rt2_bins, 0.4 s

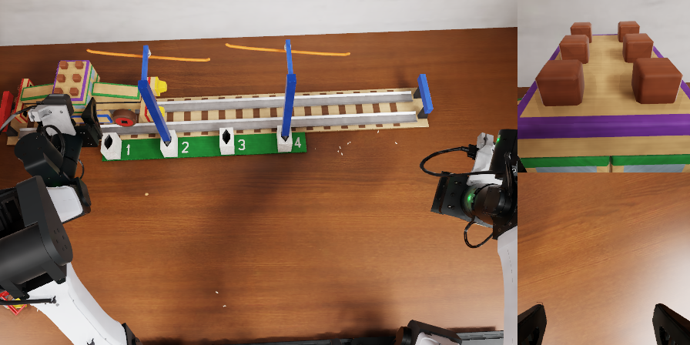R 250 -333 191, 36 -13 -92, -33 -94 0, 68. L 515 387 117, 99 -4 -14, -4 -100 2, 64. Camera 29 22 899, 37 -1 -93, -4 -100 0

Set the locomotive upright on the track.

0 128 128 128 128 128 128 68 128 130 127 128 126 129 194
